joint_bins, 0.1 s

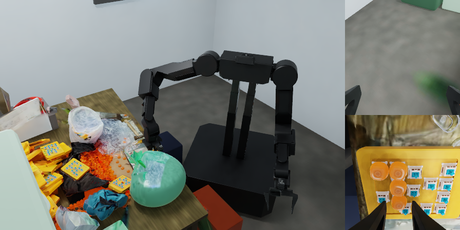R joints -11 67 44 -86 -44 31 53, 380 -440 38, -1 -1 -100, 79 -62 0, 30. L joints 6 -10 0 85 1 -1 -35, 609 279 78, 83 9 -55, 1 -99 -15, 99. Torso joints 200. Base. Camera 1624 99 1222, -78 -26 -56, -32 95 0

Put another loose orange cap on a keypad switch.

128 131 128 127 122 130 131 76 128 128 128 128 128 128 128 253 128 128 128 128
